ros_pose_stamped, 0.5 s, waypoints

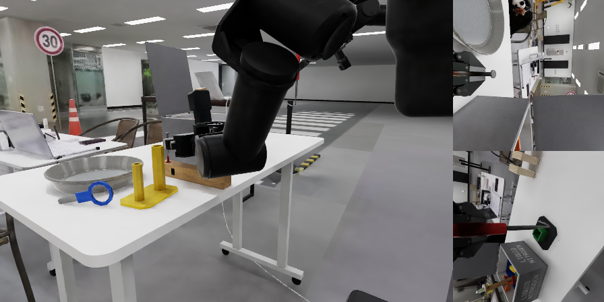R 403 -245 320, 62 45 -64, -58 82 1, 18. L 516 338 92, 98 -13 -12, -13 -99 0, 6. Camera -48 826 240, 59 -78 -23, -80 -60 0
right_pose: {position: {x: 0.4033, y: -0.2447, z: 0.3203}, orientation: {x: -0.272, y: 0.864, z: 0.132, w: 0.403}}
right_gripper: {position: 0.0183}
left_pose: {position: {x: 0.5163, y: 0.3384, z: 0.0918}, orientation: {x: 0.746, y: -0.051, z: 0.662, w: 0.044}}
left_gripper: {position: 0.0059}

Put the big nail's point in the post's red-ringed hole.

right_pose: {position: {x: 0.4034, y: -0.2449, z: 0.3203}, orientation: {x: -0.272, y: 0.864, z: 0.134, w: 0.403}}
right_gripper: {position: 0.0035}
left_pose: {position: {x: 0.5154, y: 0.3378, z: 0.0900}, orientation: {x: 0.748, y: -0.050, z: 0.660, w: 0.049}}
left_gripper: {position: 0.0401}
